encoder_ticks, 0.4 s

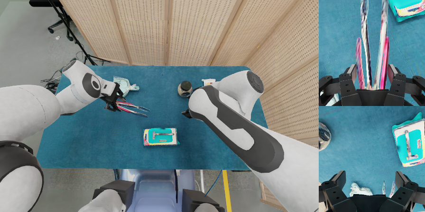R joints 68 -6 -55 -137 29 141 49, 505 -81 242, 11 41 -91, -97 23 -1, 80. L joints 25 16 -15 -127 -25 131 83, 511 273 125, -7 -41 -91, -99 16 1, 51. Camera 240 16 860, 37 5 -93, 13 -99 0
2816,1984,1423,492,2374,3658,2611,80,2332,2230,1880,602,1760,3536,2995,51

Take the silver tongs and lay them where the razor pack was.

2812,1956,1429,469,2350,3667,2618,80,2390,2314,1927,602,1759,3579,3104,11
